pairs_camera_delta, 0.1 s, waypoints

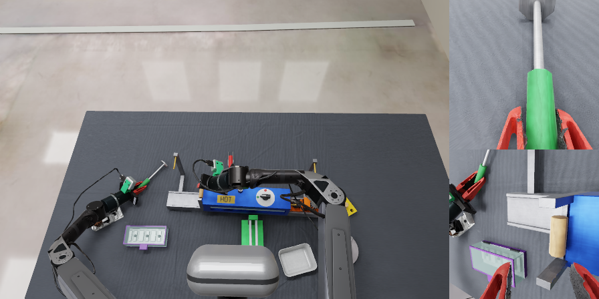R -76 145 1111, -51 22 83, 85 29 45, 40. L -372 164 1339, 59 -35 73, 75 57 -33, 18. Camera 1261, -2 -48 -88

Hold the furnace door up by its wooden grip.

R: position x=+0 y=+0 z=+0 rotation rx=+0.0 ry=+0.1 rz=+0.5 grip=-1 | L: position x=+2 y=+3 z=+4 rotation rx=+0.1 ry=+0.1 rz=+0.5 grip=-18
